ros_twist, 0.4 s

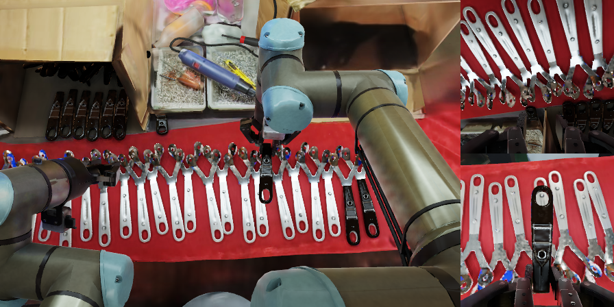R 471 -73 94, -28 1 -96, 3 100 0, 25. L 394 272 174, 48 -19 -86, 19 98 -12, 38. Camera 147 8 892, 36 1 -93, 2 -100 0

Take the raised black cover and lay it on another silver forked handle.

right_twist: {linear: {x: -0.128, y: -0.234, z: -0.052}, angular: {x: 0.00, y: 0.07, z: 0.16}}
right_gripper: {position: 0.000}
left_twist: {linear: {x: 0.000, y: 0.000, z: 0.000}, angular: {x: 0.00, y: 0.00, z: 0.00}}
left_gripper: {position: 0.039}
